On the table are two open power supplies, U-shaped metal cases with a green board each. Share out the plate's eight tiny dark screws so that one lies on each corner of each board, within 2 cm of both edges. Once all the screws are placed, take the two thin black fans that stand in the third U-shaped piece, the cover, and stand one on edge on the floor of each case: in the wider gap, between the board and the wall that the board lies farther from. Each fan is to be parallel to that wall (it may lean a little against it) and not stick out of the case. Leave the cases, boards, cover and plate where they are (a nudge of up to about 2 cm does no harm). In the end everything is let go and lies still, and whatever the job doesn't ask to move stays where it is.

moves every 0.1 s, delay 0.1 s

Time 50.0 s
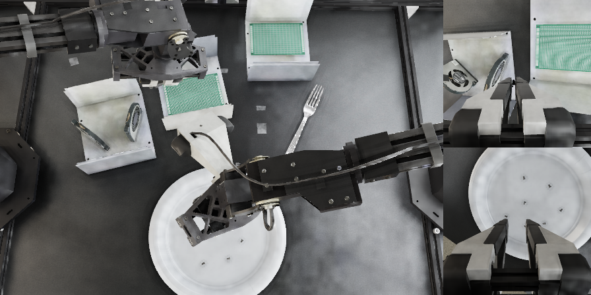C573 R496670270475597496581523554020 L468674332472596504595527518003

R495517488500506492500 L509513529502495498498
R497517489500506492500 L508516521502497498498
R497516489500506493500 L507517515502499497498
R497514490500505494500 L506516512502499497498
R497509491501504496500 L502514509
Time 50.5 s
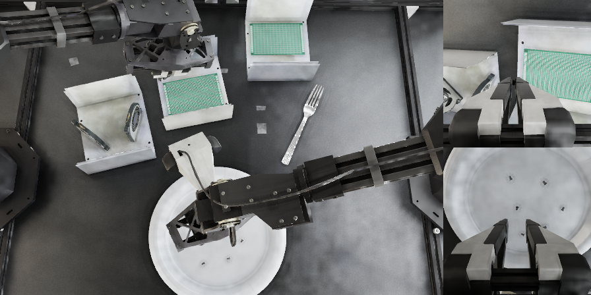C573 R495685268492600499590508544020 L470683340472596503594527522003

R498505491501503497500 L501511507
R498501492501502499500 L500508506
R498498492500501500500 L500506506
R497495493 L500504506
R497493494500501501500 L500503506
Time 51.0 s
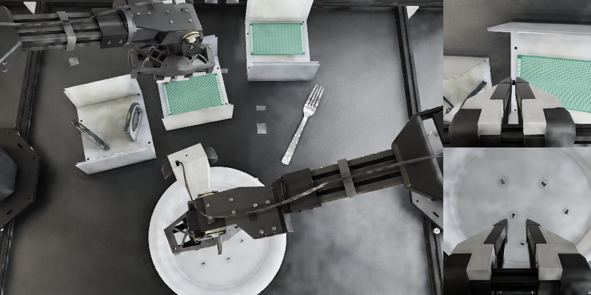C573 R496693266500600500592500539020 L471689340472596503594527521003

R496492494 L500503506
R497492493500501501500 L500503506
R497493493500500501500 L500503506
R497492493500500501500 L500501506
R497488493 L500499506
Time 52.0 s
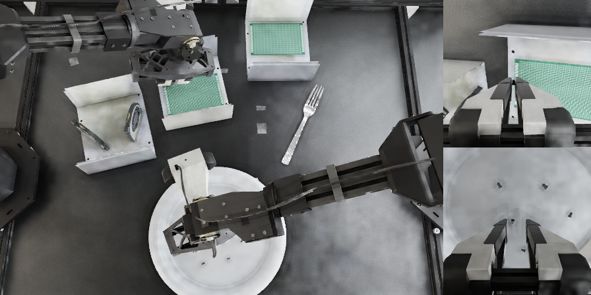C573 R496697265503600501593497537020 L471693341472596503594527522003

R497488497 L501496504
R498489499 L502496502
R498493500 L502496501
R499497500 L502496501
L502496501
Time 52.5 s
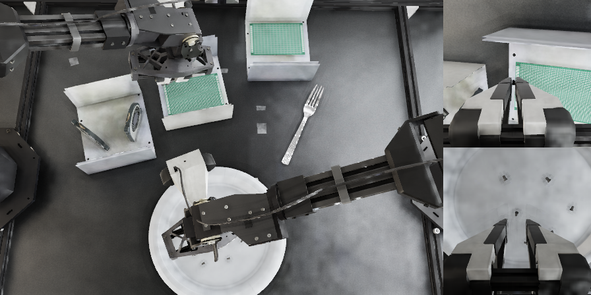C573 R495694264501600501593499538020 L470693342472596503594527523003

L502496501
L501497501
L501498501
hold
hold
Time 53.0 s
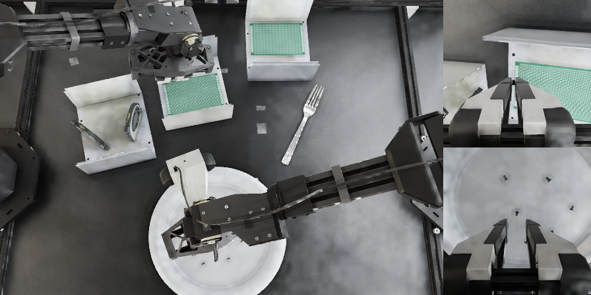C573 R495693264501600501593499538020 L471692342473596504594526523003

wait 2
R500506500 L502506501
R501512499 L502512502
R501515498 L502515503
R504516499 L501516502
R506519501 L499516501
R507521502501500497500 L499516500
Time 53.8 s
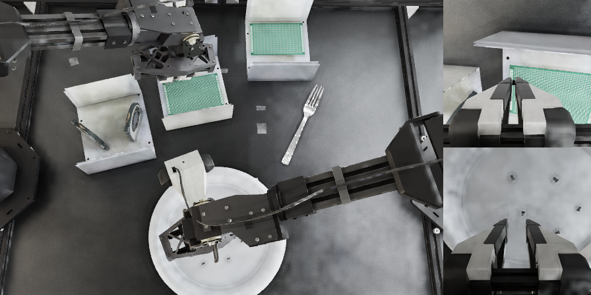C573 R493694264497600500593502538020 L472694343474597504594524523003

R508522502501501496500 L498517499
R507522502501500496500 L497515498
R508523502501500496500 L497512498
R507520501501500497500 L496510498
R508517502501500496500 L496510498
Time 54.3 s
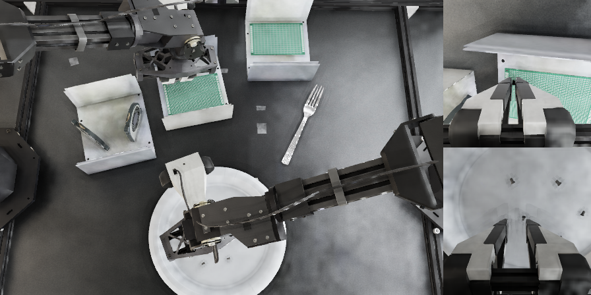C573 R493697264497600500593503537020 L473696344475597505594523523003

R508515501501500496500 L496510498
R508515501501500496500 L495510498499500503498
R508515502501500496500 L496507498
R507514502501500496500 L498505498
R507510502 L498503498
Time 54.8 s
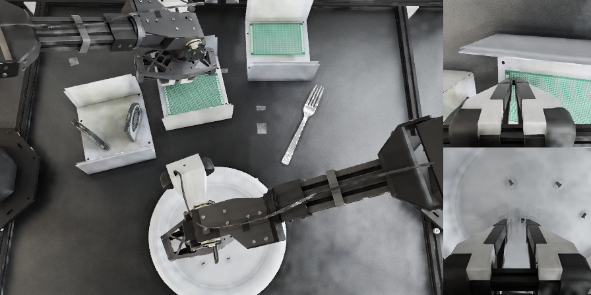C573 R493698264498600500593502537020 L472697343474596504594525523003

R504506501 L498502498
R503504501 L498501498
R502503501
R502503501
R502503501
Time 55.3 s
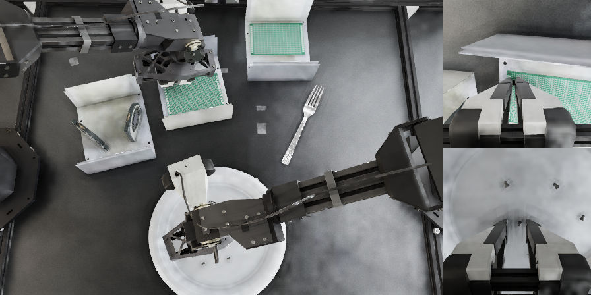C573 R494700264500600501593500537020 L471698343473596504594526523003

R502503501
R502503501
R501502500
R501502500
R501502500
R502503501
R502503501
hold
R501502501
R502502500
R501502500
R501502500
R501502500
R502502500
R502500500
R501499500
R501499500500500500480 L502499501500500499514
R502499501500500500480 L500500500500500500511
R501499501500500500492 L501500500500500500507
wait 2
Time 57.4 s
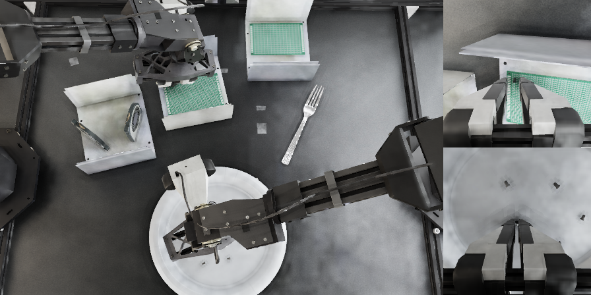C573 R495700264500600501593500537003 L471698343473596504594526523013

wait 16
R501498500
R500495501
R501493501
R502491501
R505485503 L500498500
R507479504 L499495500
R512471509 L500489500
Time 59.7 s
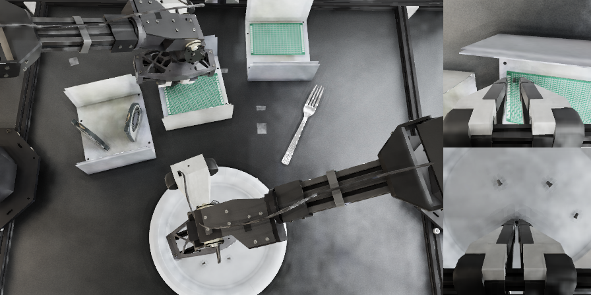C573 R497700264503600501593497537003 L471698343472596504594526523013

R514464514499501503498 L500482499
R519464520499502504498 L502474499500501499507
R521467525500503504498 L503467499500501498507
R519471523500503504498 L503468500
R518474525500503504498 L502467497
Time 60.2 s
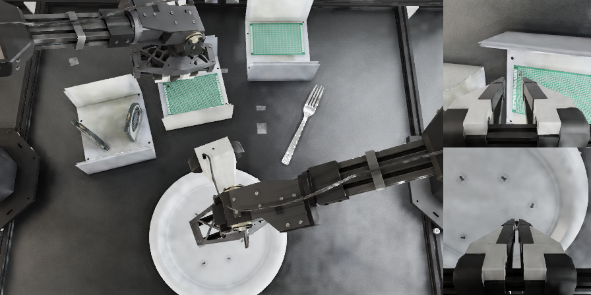C573 R508691270504600502593496535003 L471692343471596503593528524019

R520476527500503504498 L503464496
R521476531501504504498 L503461494
R513480524501504504498 L503469494501502498500
R512482525501504504498 L504472485500505497500
R515483529500504504498 L506472476500507496500
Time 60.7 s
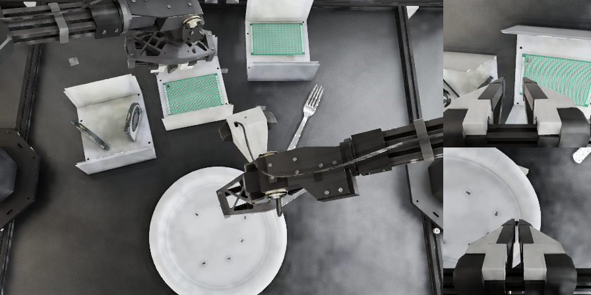C573 R518685280503600503595496530003 L471680342471596503593527524019

R519482534501505504498 L506469469500508496500
R512485528501504504498 L503477475500506497500
R511486528501503504498 L503487470499508498500
R513487531501503503498 L504493466499510497500
R516486537501505503498 L506495458498512497500
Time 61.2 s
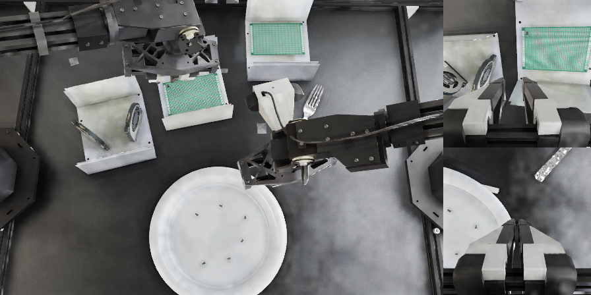C573 R527681291502600504597497525003 L474672332476597506596523516019

R510487530501504503498 L505496466499510497500
R510489530501504503498 L505499467499510497500
R512490533501504502498 L507500466498510497500
R514489539502505503498 L509500460498512496500
R510490532501504503498 L506500467498510497500
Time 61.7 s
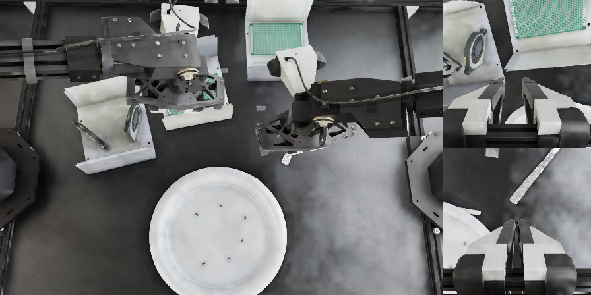C573 R534678304502600505598497519003 L478672317481598507598519502019

R509491532501504503498 L507501468498510497500
R509491535502503502498 L510502467498511497500
R510491541502505502498 L512503462498513497500
R507491533502504502498 L509503468498511498500
R507492533501504502498 L511506469498510498500
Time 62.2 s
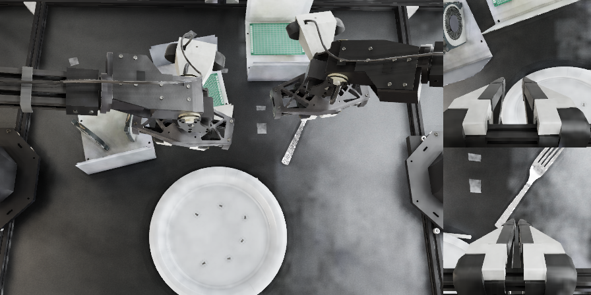C573 R540677319502600507599497513003 L482672303486599508598515486019

R506492536502504502498 L514508468498510497500
R507492543502505503498 L518508463497512497500
R502491536502504503498 L514506469498511498500
R499492537502504503498 L515507470498510498500
R498493540502503503498 L518509470497511497500
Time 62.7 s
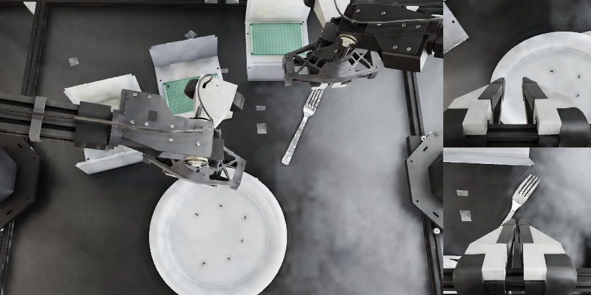C573 R545676332503600507600497507003 L488675290490599507595511472019

R500493546503504503498 L521510465497512497500
R500493538503504503498 L516507471498510497500
R497496538503503502498 L517509472497510497500
R494498542502502502498 L520512472497510497500
R495500548502502503498 L523514468497511497500
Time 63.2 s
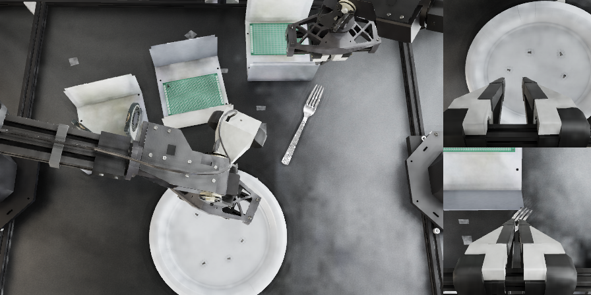C573 R547676344503600508600497503003 L494679279494600505591507460019

R496498538502502503498 L517510474497509498500
R495505532502502503498 L517512476498508498500
R492512530503500503498 L519515478498506498500
R492514530503500503498 L519516478498506498500
R494514524502500503498 L515515480499505499500
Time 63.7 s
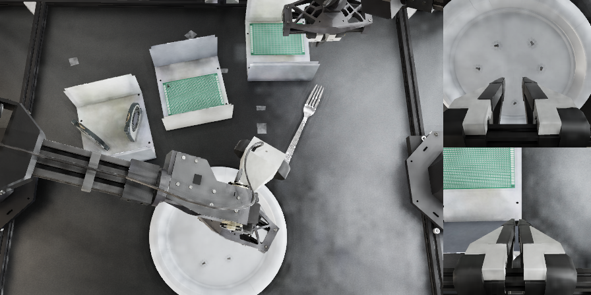C573 R546682358503600508600497501003 L503686269497600502586504450019

R494511518502501503498 L512513485499503499500
R494509513503500503498 L509510489
R494507511503500503498 L507509492
R496505509502500502498 L506505492
R498504507 L505505493
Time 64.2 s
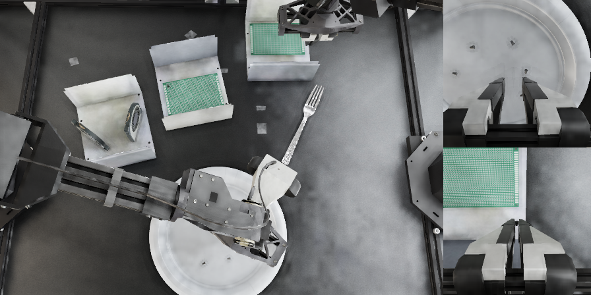C573 R545688362502600509600498501003 L507692265497600502585504447019

R499504506 L504505494
R499506506 L503505494
R499506506 L503505494
R499504506 L503503495
R499500506 L502502495
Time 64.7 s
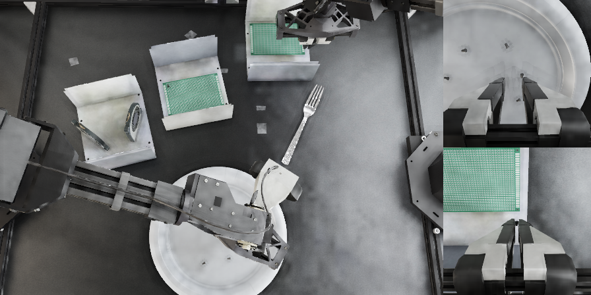C573 R545692362502600509600498502003 L508696264497600502585504447019

R500499506 L501499496
R499497506 L501498495
R500497506 L501498496
R499497506 L501498496
R499497506 L501498497
R499497505 L500498497
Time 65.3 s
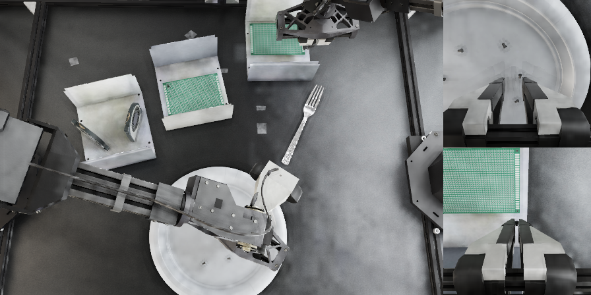C573 R545693362502600509600498502003 L508696263497600501585503447019

R499497504 L501498500
R499497503 L501498500
R498497502 L501498500
R497497502 L501498500
R498497502 L501498500
R498497502 L501498500
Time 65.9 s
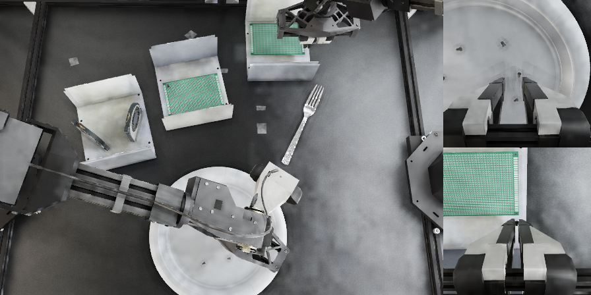C573 R545693363501600509600498501003 L508696262497600501584503446019

R499499501 L500498501
R499499501 L501498501
hold
hold
L501498501
hold
L500498499
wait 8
R498505501 L501503499
R497510502 L503505498
R497513502 L503507498
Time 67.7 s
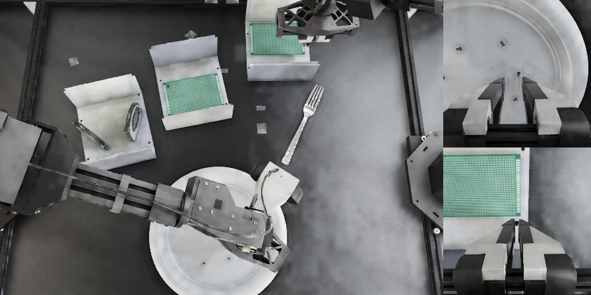C573 R545692364501600510600499501003 L509696262498600501584502446019

R497514501 L503509497
R498511502 L502510497
R499510500 L501514498
R499510500 L499517498
R500511500 L499519498
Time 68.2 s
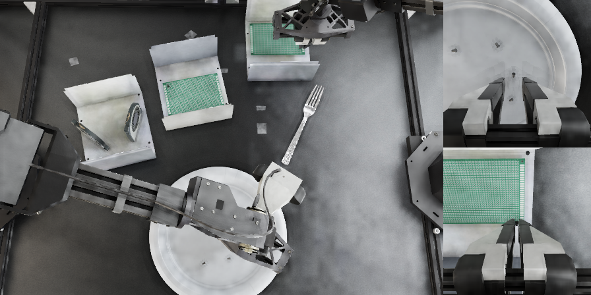C573 R544696364500599510600499502003 L510696262500600501584501446019

R501511499 L497518498
R501508498 L497516499
R502506498 L496514499
R502506498 L495514499501501503500
R502506497 L496513499
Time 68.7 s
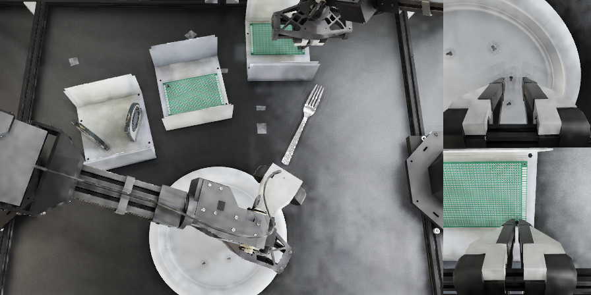C573 R543697365500599511600500502003 L511697262500600501584500446019

R502506497 L496513499
R502504498 L497509499
R503504498 L498505499
R502503498 L499503500
R502502498 L499503500
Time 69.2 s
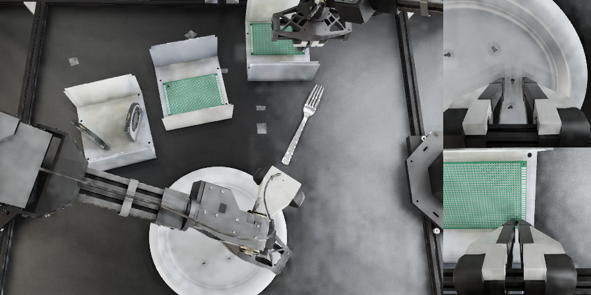C573 R543698365500599510600499501003 L510700262498600501584502446019

L499502499
L498503499
L499502500
L499502500
L499502500
L499502500
L499502499
L499502500
L498502499
L499502500
L499502499
L499502500
L499502500
L499501500
L499499499
R500500500500500500514 L499499499500500500481
R499500500500500500511 L500499500500500500481
R499500500500500500507 L501499499499500500491
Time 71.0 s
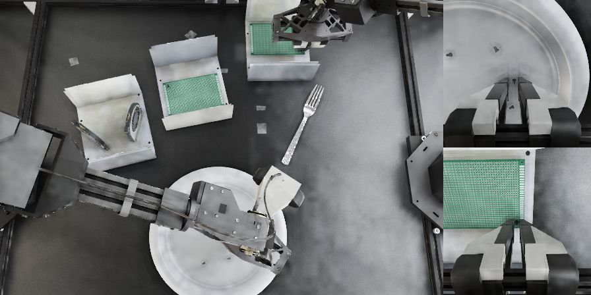C573 R544699364501600510600499501010 L510700262498600502584503446006

hold
hold
hold
hold
hold
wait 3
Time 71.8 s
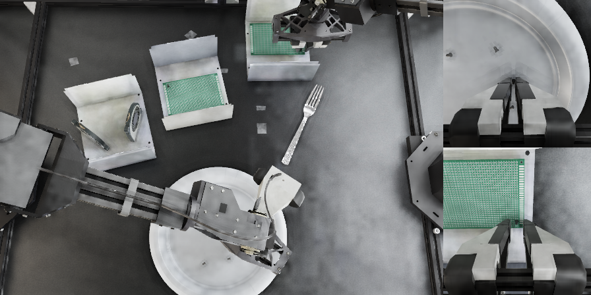C573 R544699364501600510600499501014 L510700262498600501584503446003

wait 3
R500497500 L500499501
R500494501 L499497500
R499486501 L499495501
R498479502 L499493501
R497467501 L496487502
R497459501 L493482504
R498454497502499502500 L487477507500499498498
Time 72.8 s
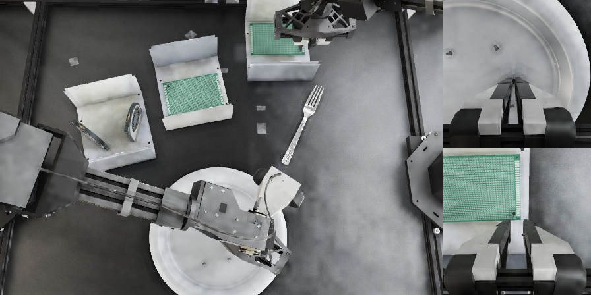C573 R545694363503600508600497500014 L509700261497600501584503446003

R500453493502499502500 L484472510
R499458492502498502500 L486473511501499497498
R501464483501497502506 L484475514501497497498
R504469474501496502506 L480476517500496497498
R506472467500495501500 L478476520500495497498
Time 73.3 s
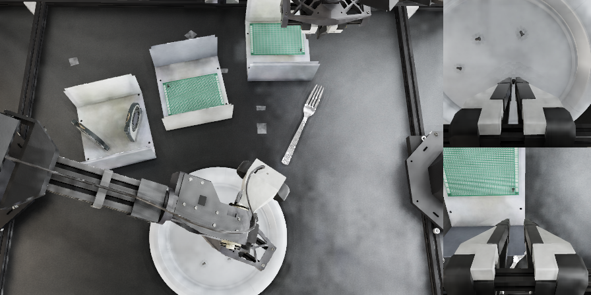C573 R545678359501600509600498501017 L502693263497600501584503446003

R505483475500496500500 L485481518500495497498
R505491472500495500500 L483482522501493497498
R505495466500493500500 L479481526501491496498
R505495459499491500500 L474479531501489496498
R504497469499493500500 L482482526500491496498
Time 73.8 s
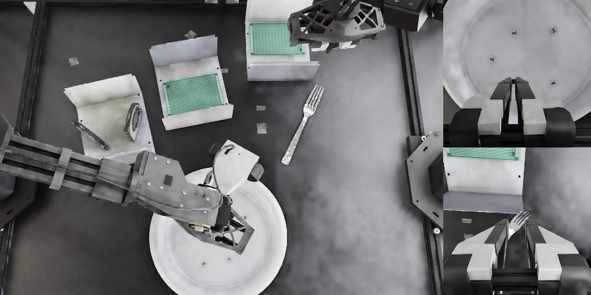C573 R547672346500600509600499510019 L493687269500600500588500453003

R502499469499493500500 L482484528500491496498
R500501465499493499500 L479485533501490496498
R497501458499491500500 L477483537501488496498
R498500468499492500500 L483487530501491497498
R497502469499493500500 L485489532501491497498
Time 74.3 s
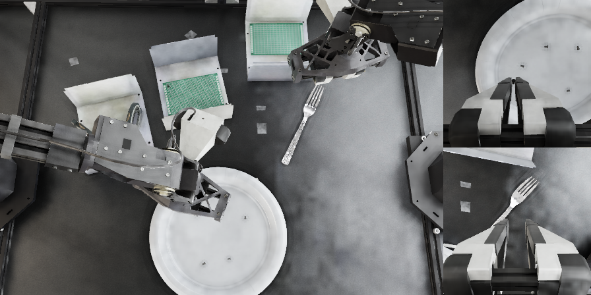C573 R545671330499600508598499522019 L485682280505600500593496464003

R495504467499493499500 L484490535501490496498
R492505460499491499500 L483488542501488496498
R494504469499492499500 L487491534501490497498
R492504470499492500500 L489492535502490497498
R490505469499492499500 L491493537502490497498
